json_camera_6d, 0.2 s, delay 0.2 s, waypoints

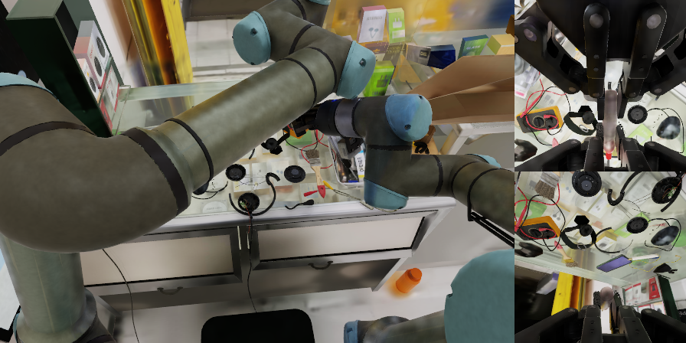R 90 -129 803, -53 -13 84, -76 52 -39, 16. L 64 -151 825, -9 53 85, -77 51 -40, 16. Camera 831, 0 -60 -80
{"right": {"position": [0.090, -0.129, 0.803], "rotation": [0.382, 0.845, 0.373, -0.760, 0.517, -0.394], "gripper": 0.016}, "left": {"position": [0.064, -0.151, 0.825], "rotation": [0.638, 0.681, -0.360, -0.765, 0.508, -0.395], "gripper": 0.016}}

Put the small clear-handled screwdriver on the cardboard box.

{"right": {"position": [0.091, -0.130, 0.803], "rotation": [0.383, 0.845, 0.374, -0.759, 0.519, -0.394], "gripper": 0.000}, "left": {"position": [0.064, -0.151, 0.825], "rotation": [0.637, 0.682, -0.360, -0.765, 0.502, -0.403], "gripper": 0.044}}
